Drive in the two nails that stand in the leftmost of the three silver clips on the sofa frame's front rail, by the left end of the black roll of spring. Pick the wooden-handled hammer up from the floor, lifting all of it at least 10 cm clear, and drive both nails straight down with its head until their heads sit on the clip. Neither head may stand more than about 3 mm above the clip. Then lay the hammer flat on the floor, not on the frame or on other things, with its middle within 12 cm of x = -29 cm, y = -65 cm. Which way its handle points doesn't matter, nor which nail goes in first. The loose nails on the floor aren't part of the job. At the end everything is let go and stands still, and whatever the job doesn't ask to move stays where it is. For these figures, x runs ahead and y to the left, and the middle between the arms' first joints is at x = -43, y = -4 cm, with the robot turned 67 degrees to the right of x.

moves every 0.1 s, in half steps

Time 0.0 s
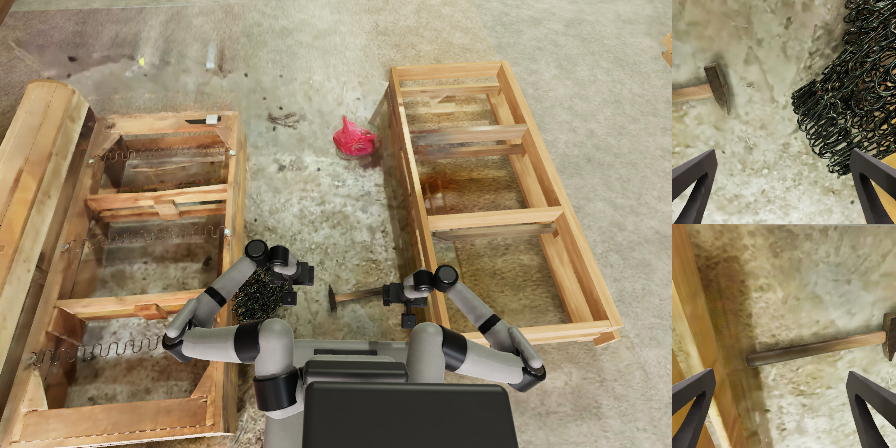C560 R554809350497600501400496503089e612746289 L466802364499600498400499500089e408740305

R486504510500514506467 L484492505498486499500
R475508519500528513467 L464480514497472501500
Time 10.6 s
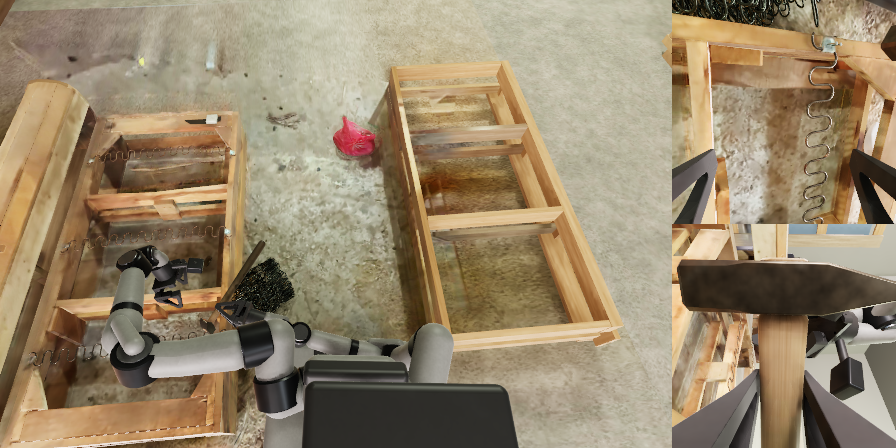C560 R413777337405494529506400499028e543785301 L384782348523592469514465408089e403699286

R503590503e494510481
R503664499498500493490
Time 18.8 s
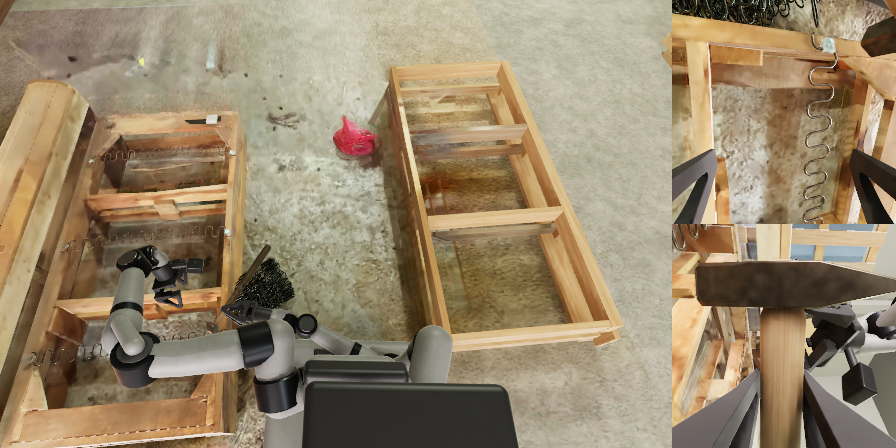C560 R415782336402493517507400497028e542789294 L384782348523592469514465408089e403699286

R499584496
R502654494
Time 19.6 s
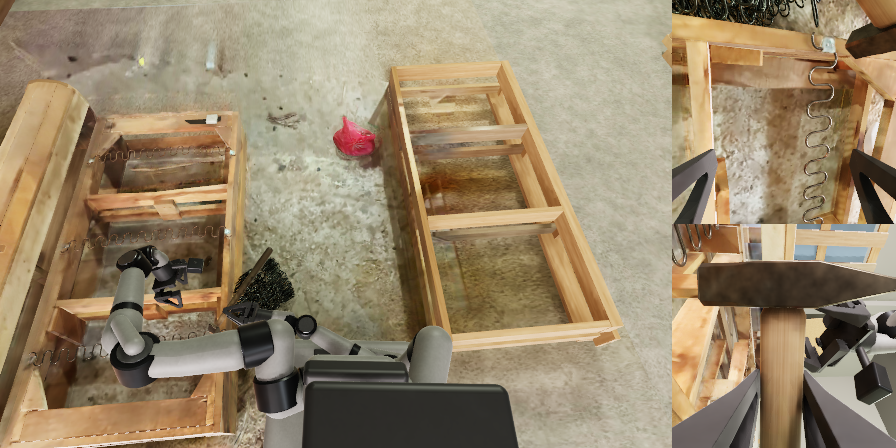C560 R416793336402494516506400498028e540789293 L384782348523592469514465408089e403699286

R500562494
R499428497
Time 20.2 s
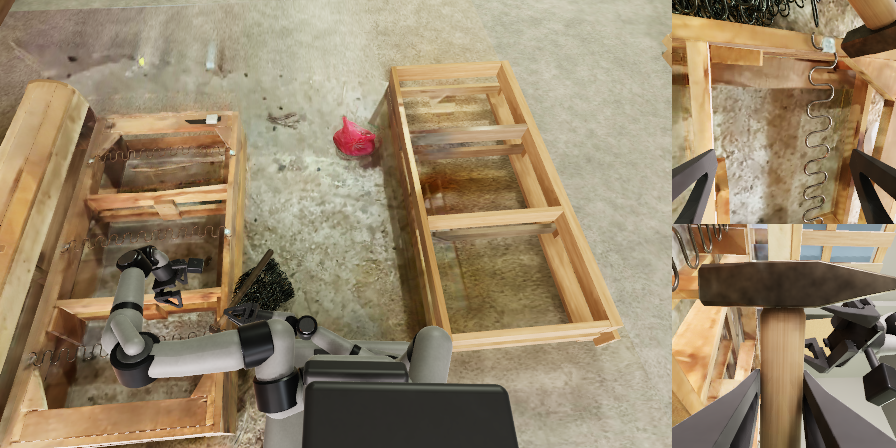C560 R416790336401495516505400498028e541789293 L384782348523592469514465408089e403699286

R501504498
R498496499
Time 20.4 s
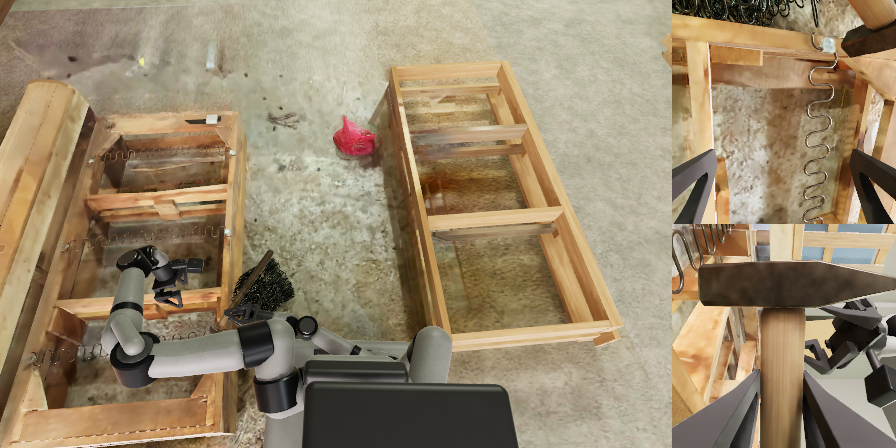C560 R416790336401495516504400499028e541790292 L384782348523592469514465408089e403699286

R498496499
hold
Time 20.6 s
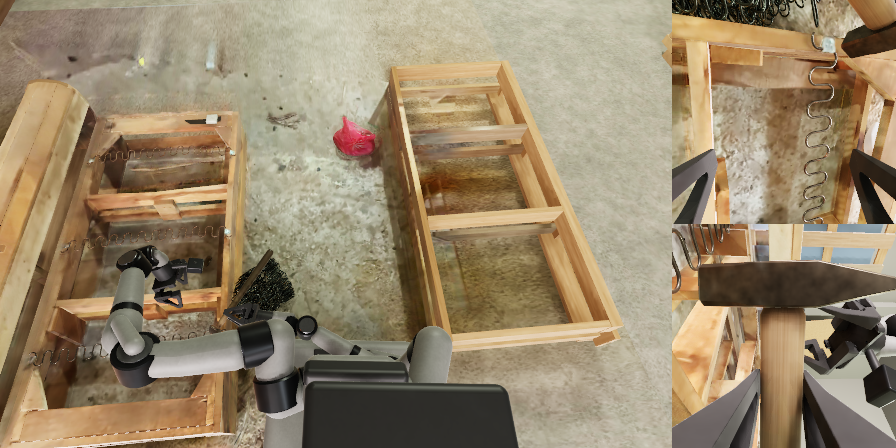C560 R416790336401495516504400499028e541789292 L384782348523592469514465408089e403699286

hold
hold
hold
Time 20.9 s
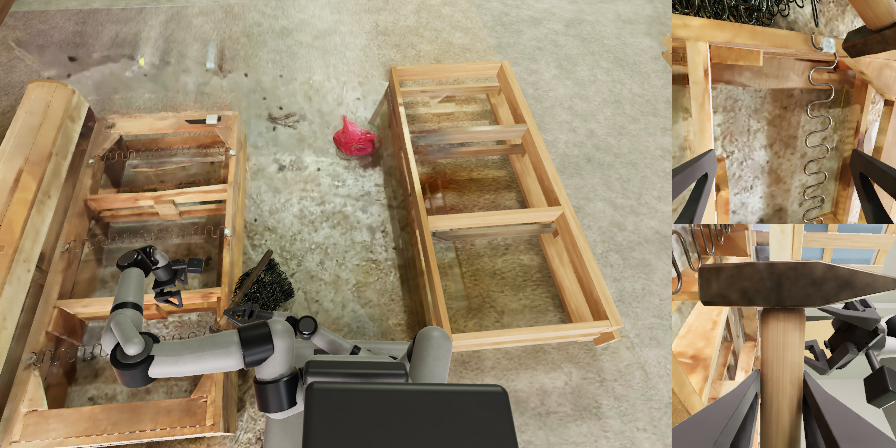C560 R416790336401495515504400499028e541790292 L384782348523592469514465408089e403699286

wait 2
R520496509502498488490
R540492519504494476490
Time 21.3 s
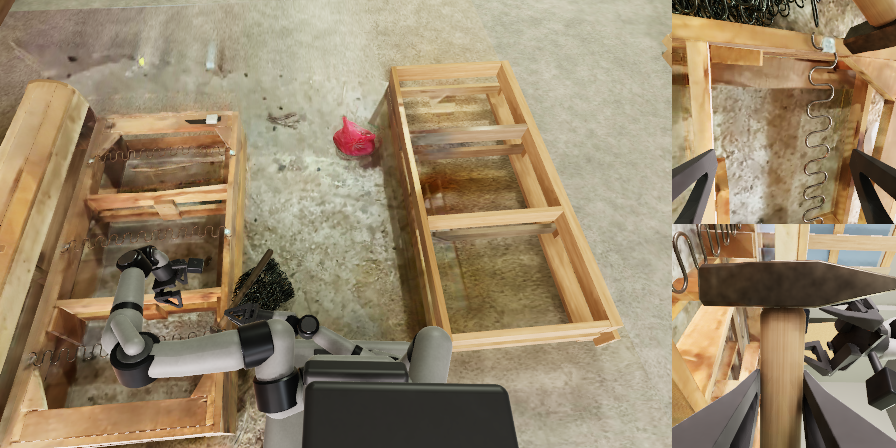C560 R418789336401501514499400499028e543789293 L384782348523592469514465408089e403699286

R574492537505494464490
R596502548507494452490
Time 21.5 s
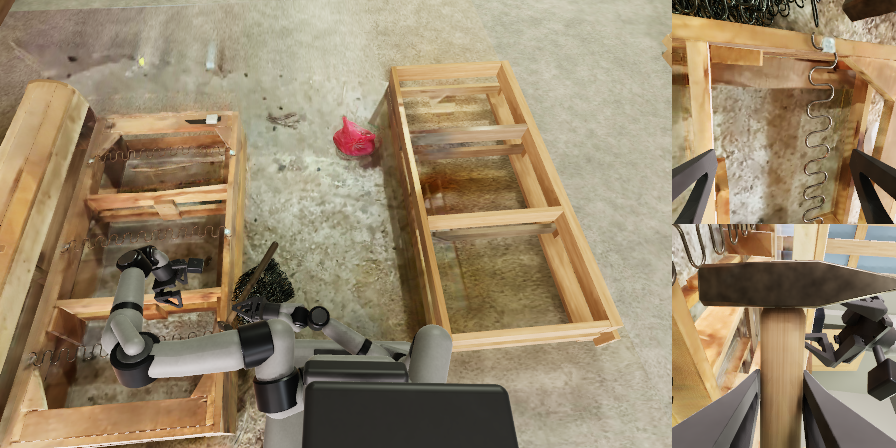C560 R425788340402514512485401497028e550788296 L384782348523592469514465408089e403699286

R614514550507496447490
R620522550507498447490
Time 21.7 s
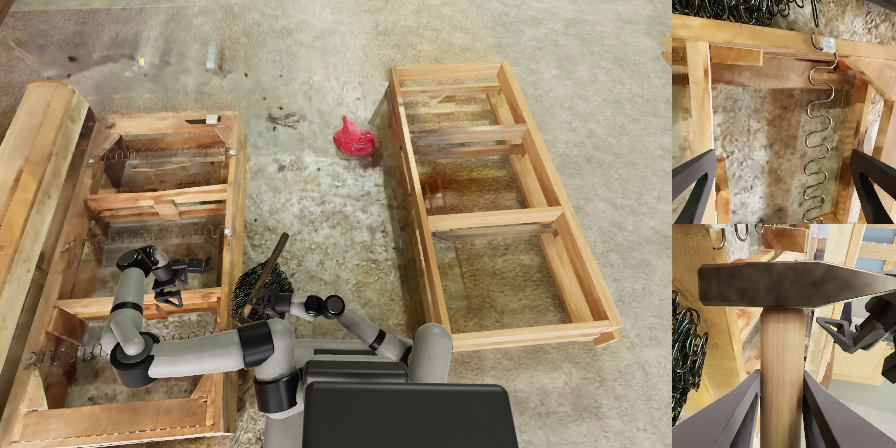C560 R436788345406531511468405495028e559785299 L384782348523592469514465408089e403699286

R624532551505502451490
R626536554505504453490
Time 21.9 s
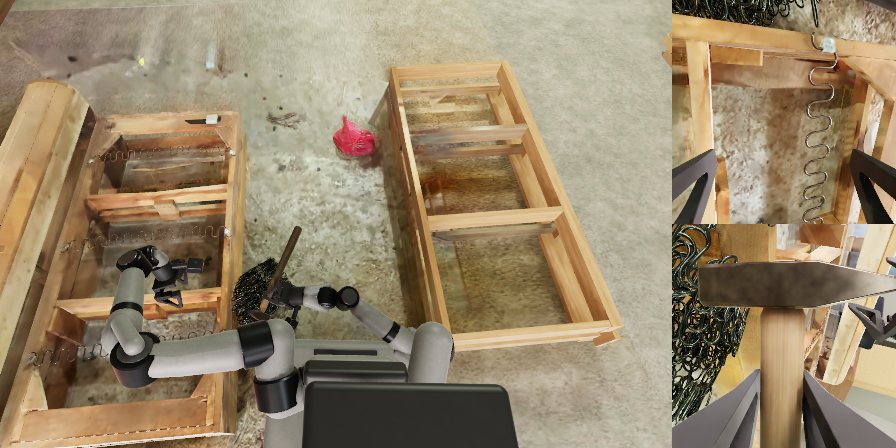C560 R448791350412546513453412494028e568782302 L384782348523592469514465408089e403699286

R626542554502508454490
R624544553502508454490
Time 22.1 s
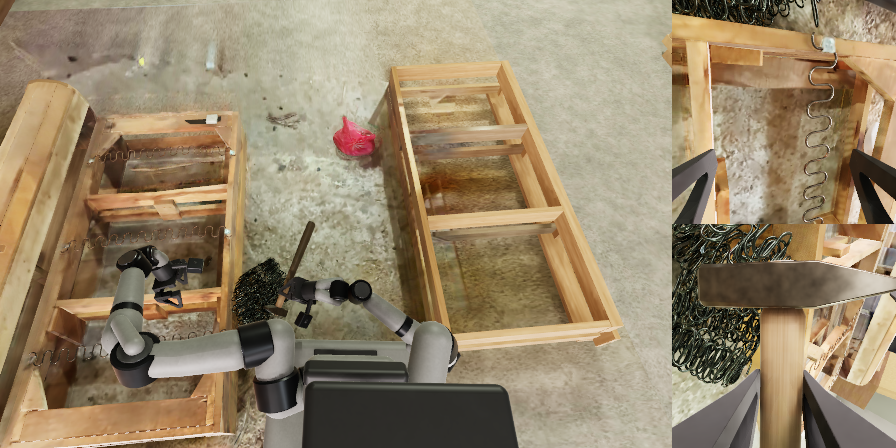C560 R460795355421559515440420495028e575777304 L384782348523592469514465408089e403699286

R622550552500510456490
R623552555500512456490
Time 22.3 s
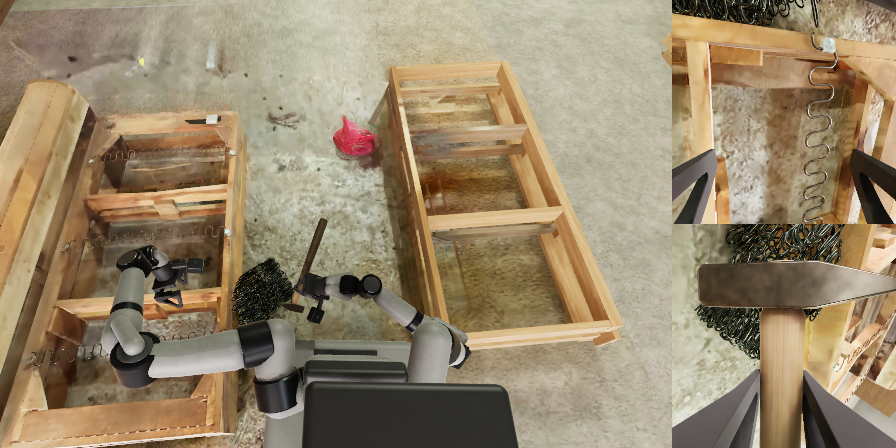C560 R472800360431570517428430498028e581773306 L384782348523592469514465408089e403699286

R623556555500512456490
R621558554498512455490
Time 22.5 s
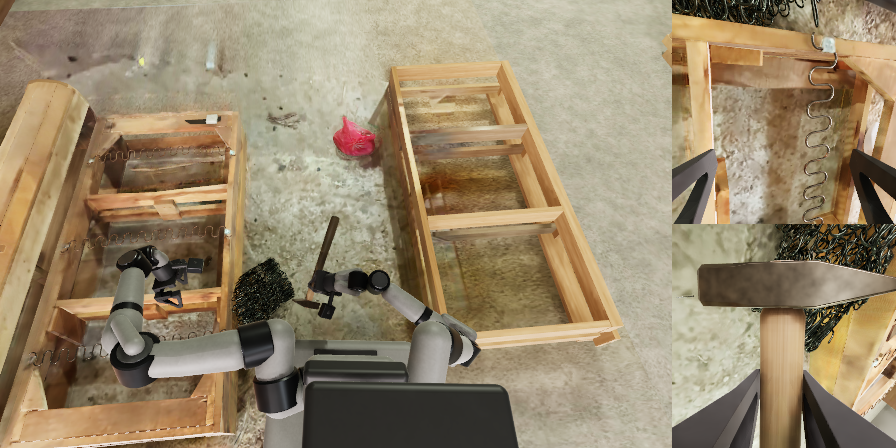C560 R483805364443580519419441501028e586769307 L384782348523592469514465408089e403699286

R621566556495514456490e527470509
R622570557495516456490e518476508
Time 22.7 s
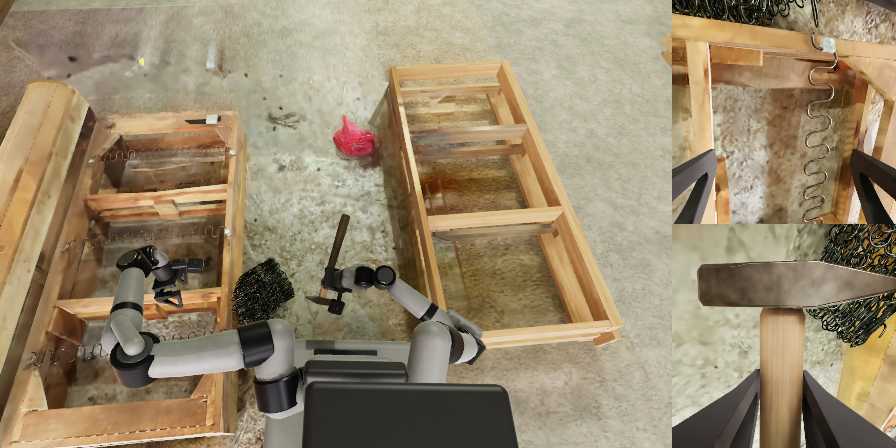C560 R494812369456587520411454505028e588766308 L384782348523592469514465408089e403699286

R617576553493516456490
R613580547492516453490
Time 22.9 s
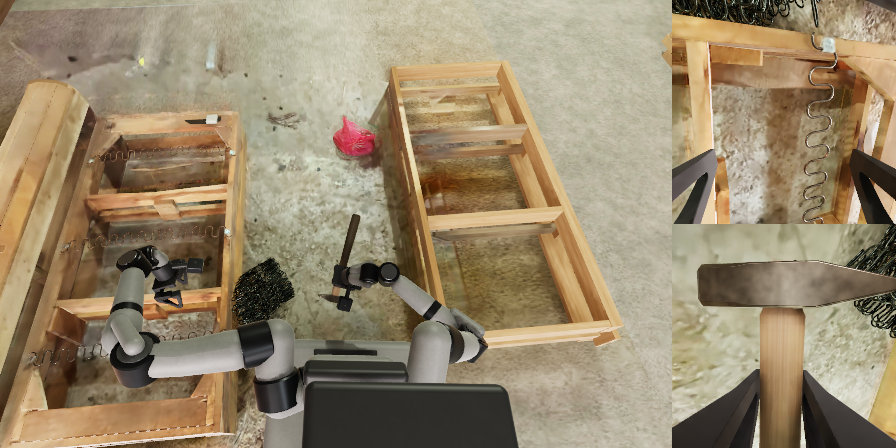C560 R505820373470594519406468511028e588765309 L384782348523592469514465408089e403699286

R606584549492518453490
R598586549492516453490
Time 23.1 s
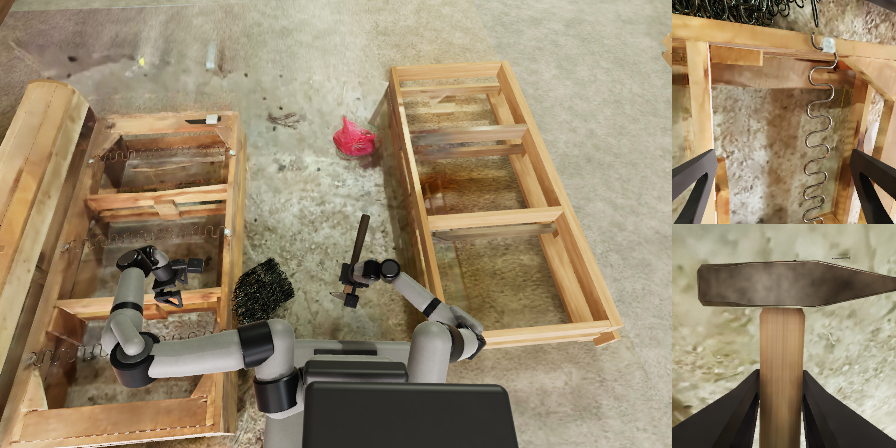C560 R515829378486598517403483518028e587764311 L384782348523592469514465408089e403699286

R585596542491512463490
R577602540494510473490
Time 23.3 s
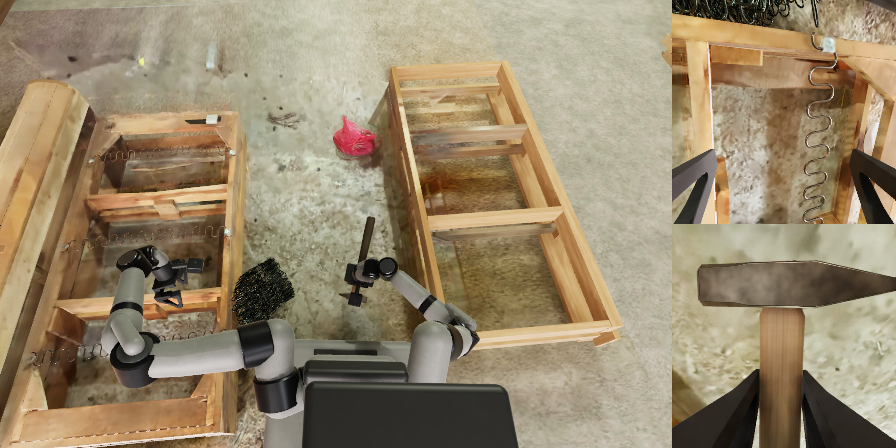C560 R522839381499599514402496521028e583765313 L384782348523592469514465408089e403699286

R555594533499506485490
R539580528500504494490
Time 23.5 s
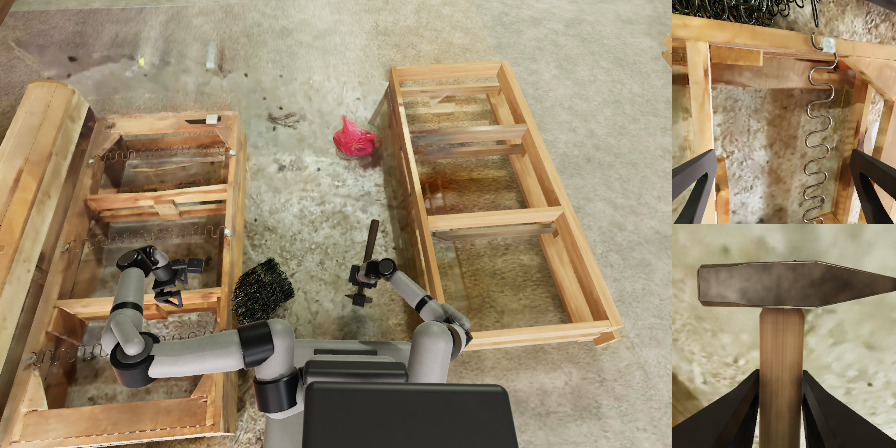C560 R527849384503599514403500522028e579767315 L384782348523592469514465408089e403699286

R522558518
R517544512
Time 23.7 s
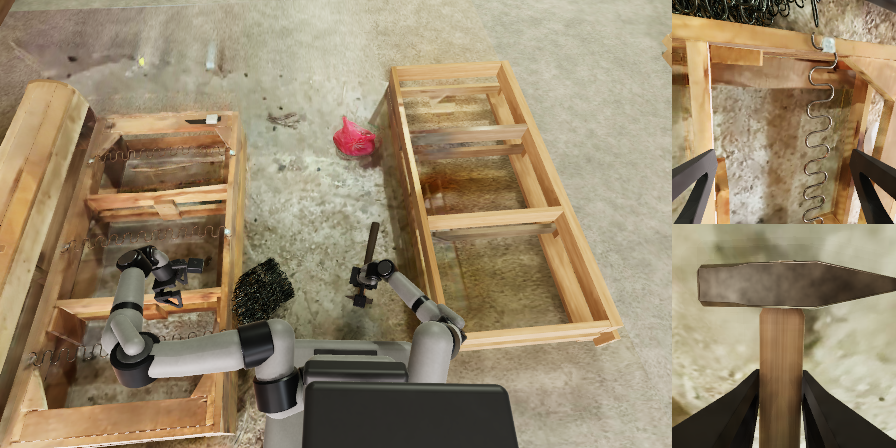C560 R528853385503599513403499522028e577768315 L384782348523592469514465408089e403699286

R517538514
R517540518
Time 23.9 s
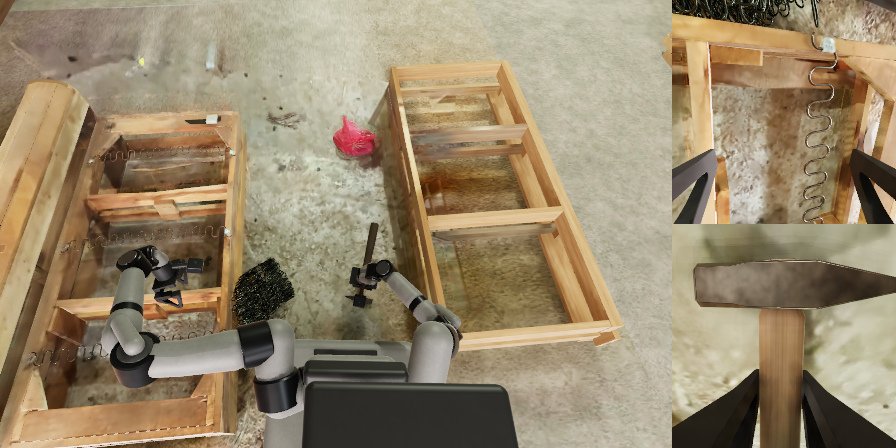C560 R528857386502599514402499522028e574769317 L384782348523592469514465408089e403699286

R517542514
R512544508
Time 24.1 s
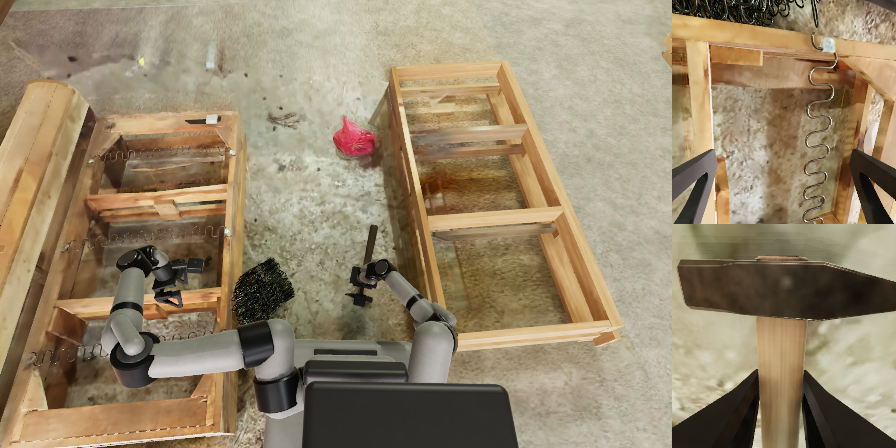C560 R528861388503599515402499522027e571769318 L384782348523592469514465408089e403699286

R512542502
R509540497
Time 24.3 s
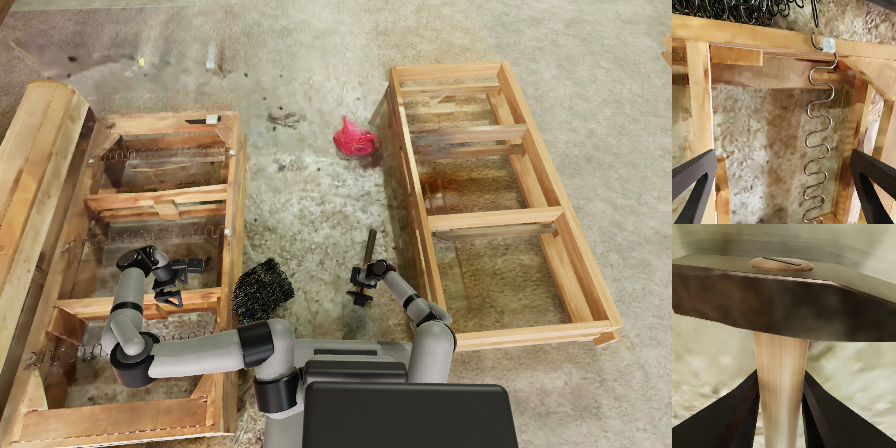C560 R529863389503599516402499522027e569770319 L384782348523592469514465408089e403699286

R510526495
R509518490
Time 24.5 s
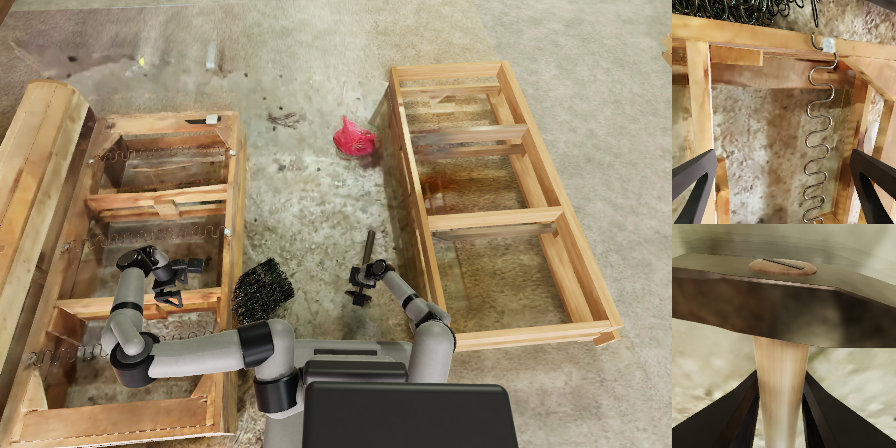C560 R527863389501599516402498521027e568770319 L384782348523592469514465408089e403699286

R500500500500500500490
R500500500
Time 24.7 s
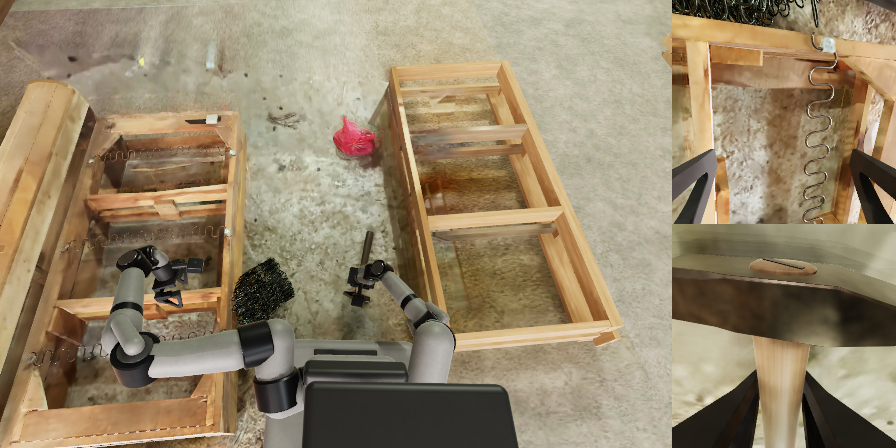C560 R526864389500599516402497521027e567770319 L384782348523592469514465408089e403699286

R508502501
R515506501
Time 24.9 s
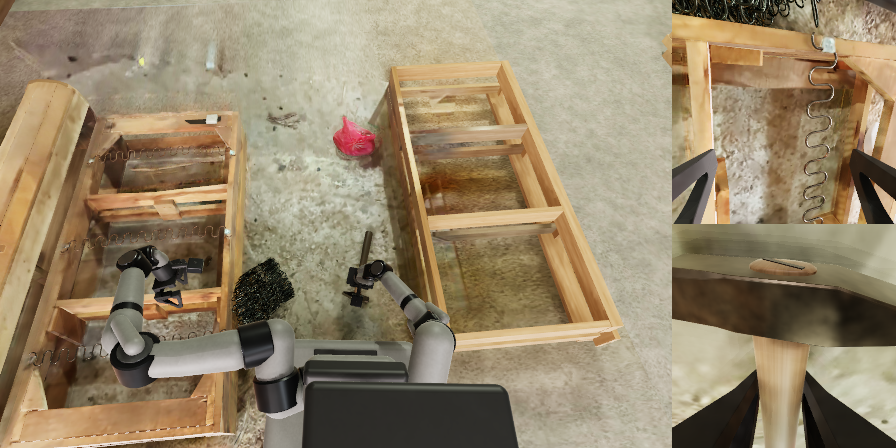C560 R525864389500599516402496521027e567770319 L384782348523592469514465408089e403699286

R516506501
R516504501
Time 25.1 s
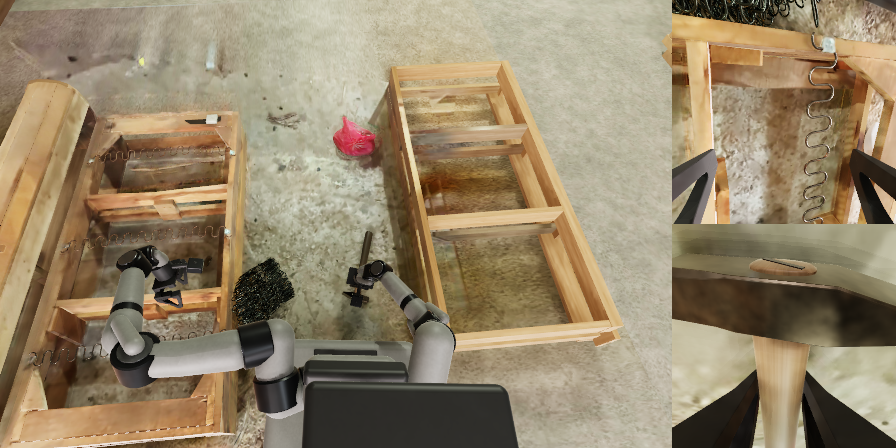C560 R525864389500599515402496521027e567770319 L384782348523592469514465408089e403699286

R516504501
R516502501
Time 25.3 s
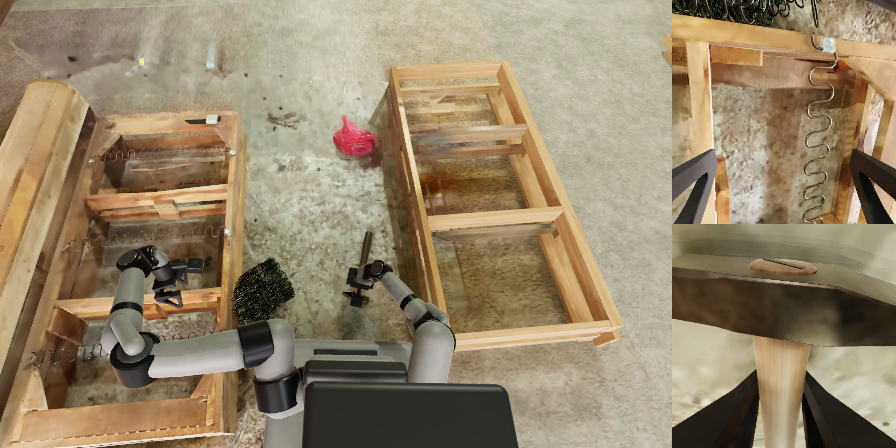C560 R525864389500599515402497521027e567770319 L384782348523592469514465408089e403699286

R516502503
R511502504
R511500504
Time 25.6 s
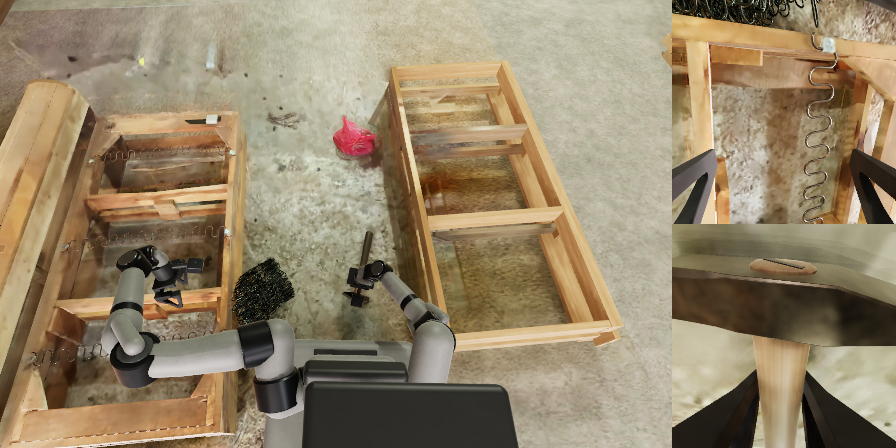C560 R525864389500599515402497521027e567770319 L384782348523592469514465408089e403699286

R507498504
R506500502
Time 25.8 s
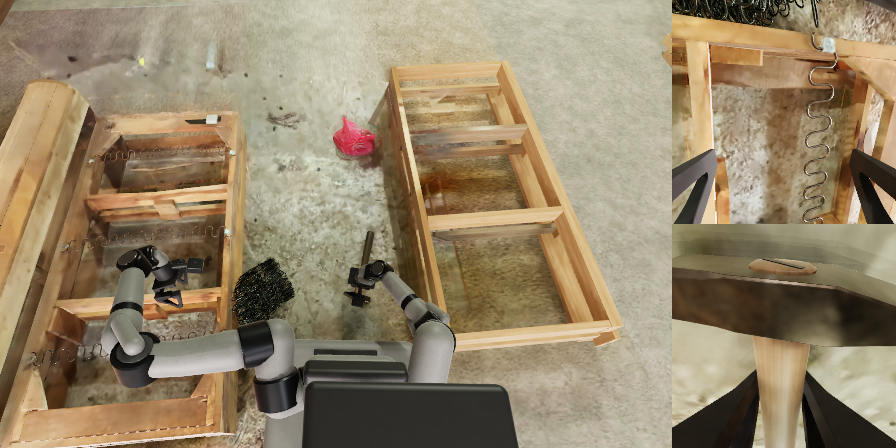C560 R526864389501599515402497521027e567770319 L384782348523592469514465408089e403699286

hold
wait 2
R500500500500500500528
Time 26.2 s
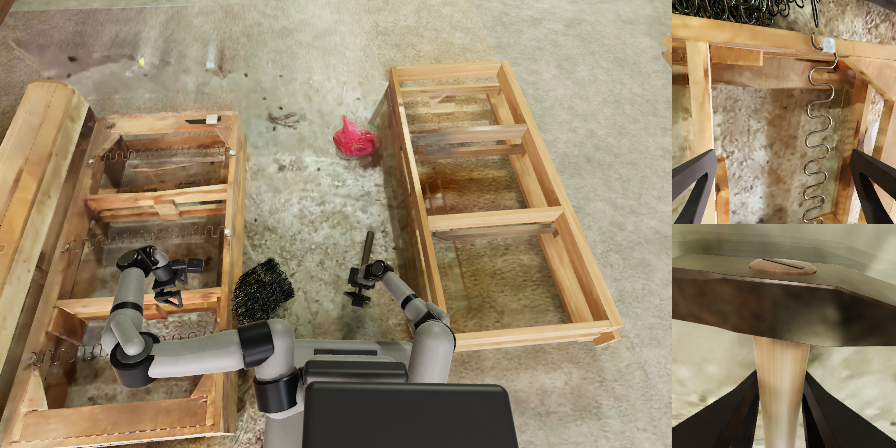C560 R526864389501599515402497521028e567770319 L384782348523592469514465408089e403699286

R500500500500500500528
R500500500499500502525
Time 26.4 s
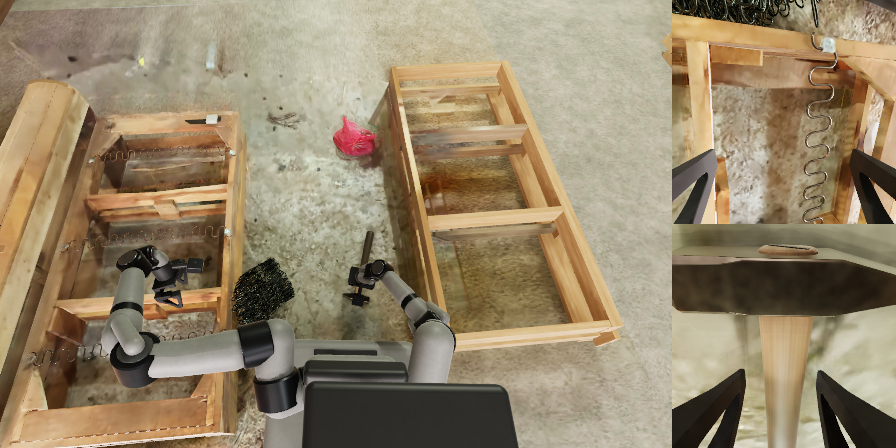C560 R526864390501599516402497521050e567770319 L384782348523592469514465408089e403699286

R499504496499500502506
R498504493
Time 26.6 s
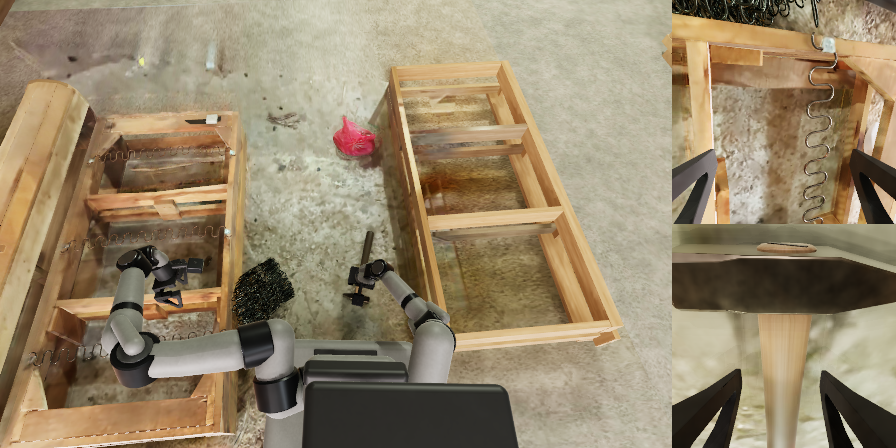C560 R526863390501599516402497521053e567770319 L384782348523592469514465408089e403699286

R500504494
R499502496
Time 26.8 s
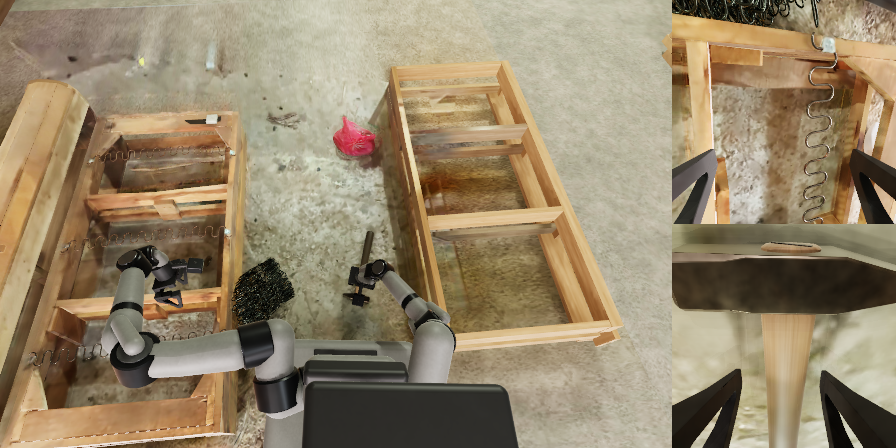C560 R527863390501599516402497521053e568770319 L384782348523592469514465408089e403699286

R499498497
R499494497
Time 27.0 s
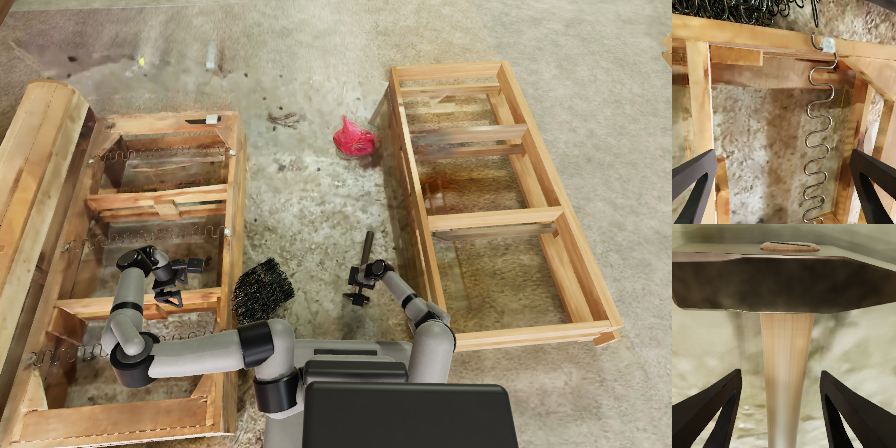C560 R526863390500599516402497521053e568770319 L384782348523592469514465408089e403699286

R499464497
R501438498
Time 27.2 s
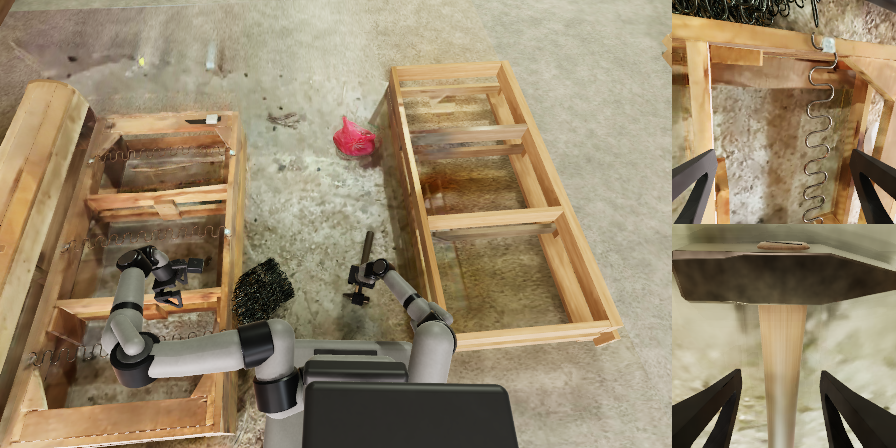C560 R526859390500599516403496522053e571769318 L384782348523592469514465408089e403699286

R506412483
R513398466
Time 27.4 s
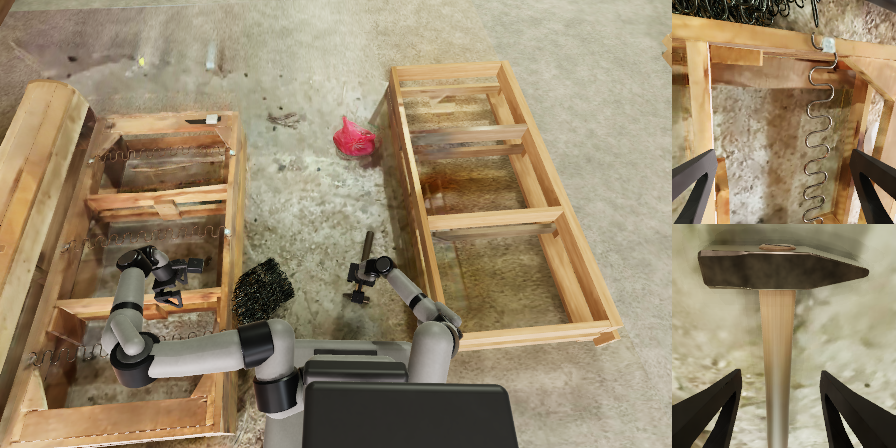C560 R525849387499599516402495521053e576768316 L384782348523592469514465408089e403699286

R515416473
R518444485
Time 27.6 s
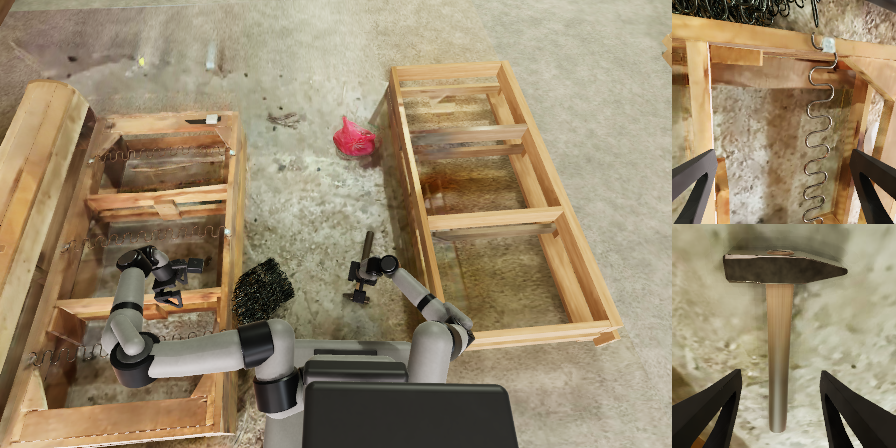C560 R526841385499599516402495521053e582765314 L384782348523592469514465408089e403699286

R513476494
R506492496
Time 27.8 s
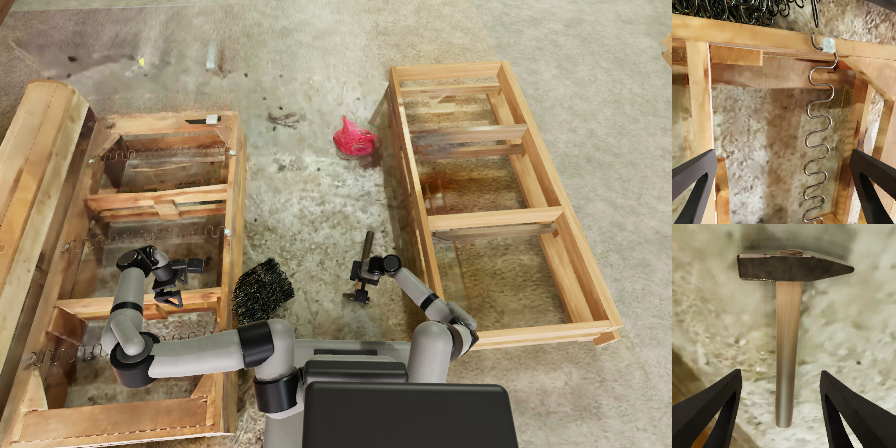C560 R527839385500599516402496521053e584764314 L384782348523592469514465408089e403699286

hold
hold
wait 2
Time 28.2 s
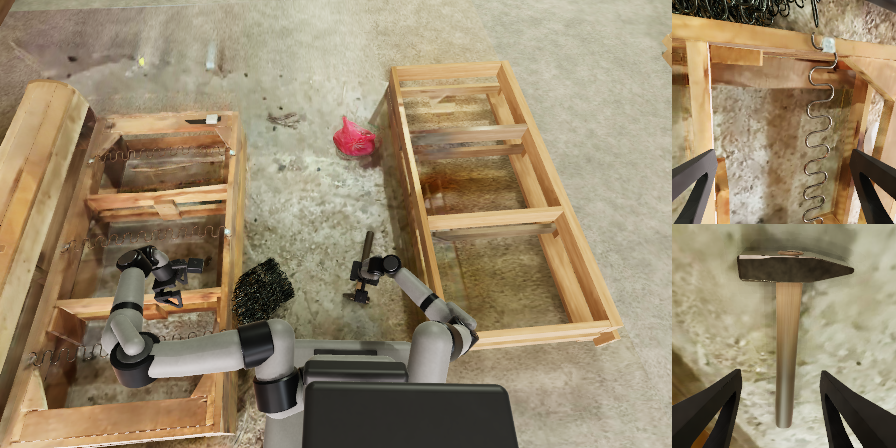C560 R527839384500599516402497521053e584764314 L384782348523592469514465408089e403699286

hold
hold
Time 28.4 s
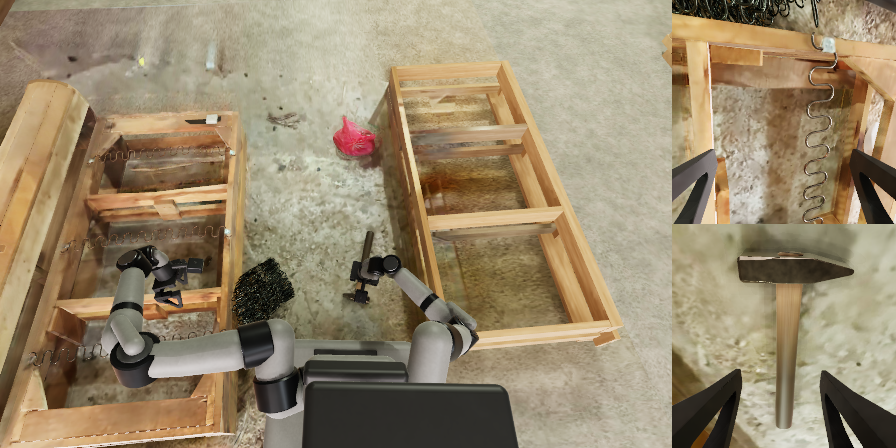C560 R527839384500599516402497521053e584764314 L384782348523592469514465408089e403699286

hold
hold
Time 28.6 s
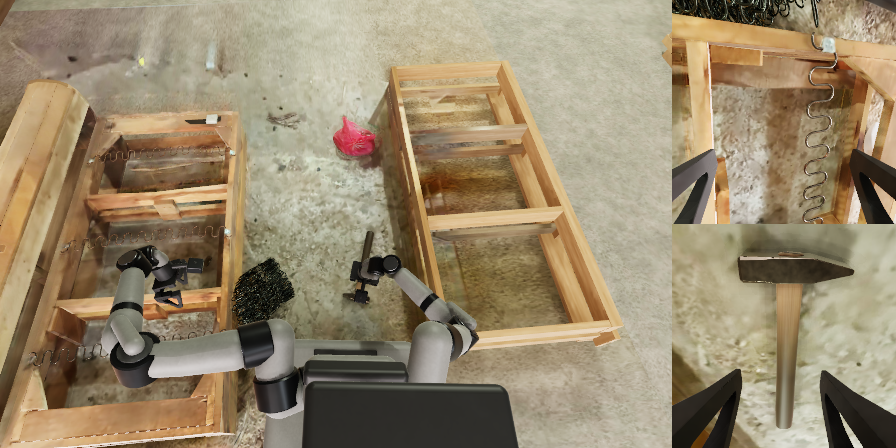C560 R527839384500599516402497521053e584764314 L384782348523592469514465408089e403699286

hold
hold
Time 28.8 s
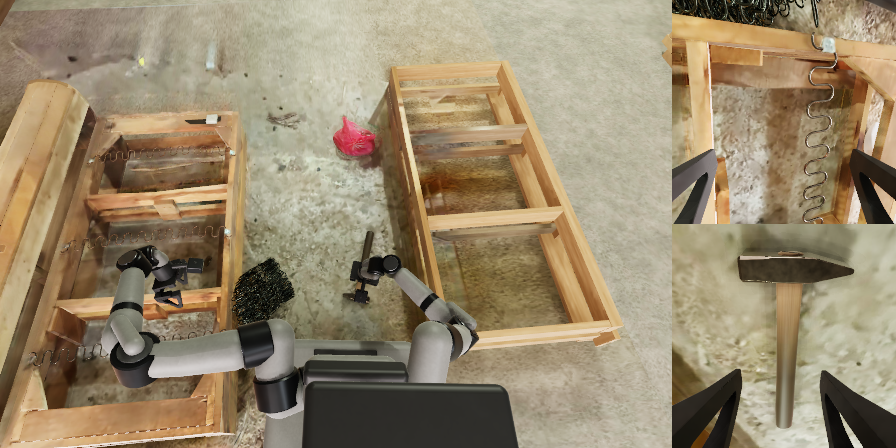C560 R527839384500599516402497521053e584764314 L384782348523592469514465408089e403699286

hold
hold
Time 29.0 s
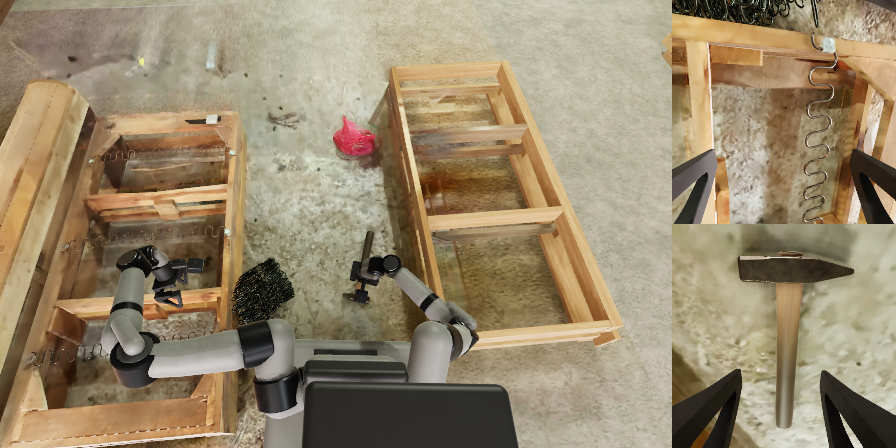C560 R527839384500599516402497521053e584764314 L384782348523592469514465408089e403699286

hold
hold
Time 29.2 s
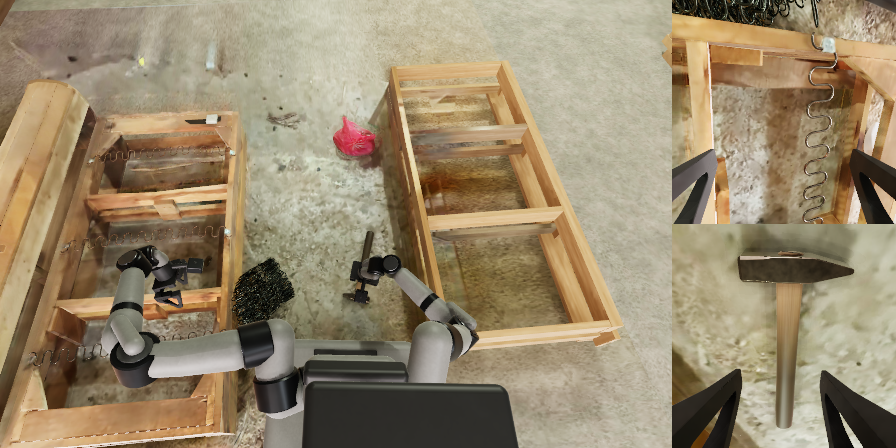C560 R527839384500599516402497521053e584764314 L384782348523592469514465408089e403699286

done
